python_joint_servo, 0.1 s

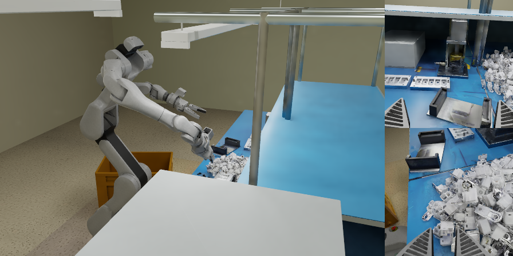R joints 38 -60 -119 -83 62 -5 52, 516 -131 91, 2 71 -70, 97 -20 -17, 29. L joints 127 -15 -6 -163 2 16 -17, 337 260 199, 93 0 -36, 1 -100 2, 119. Camera 993 -1658 848, -33 88 -34, 94 35 0
right.servo_j([0.669, -1.047, -2.082, -1.446, 1.077, -0.083, 0.908])
right.gripper.move(0.029)
left.servo_j([2.219, -0.267, -0.106, -2.843, 0.037, 0.275, -0.296])
left.gripper.move(0.119)

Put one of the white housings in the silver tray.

right.servo_j([0.645, -1.030, -2.081, -1.428, 1.074, -0.059, 0.898])
right.gripper.move(0.030)
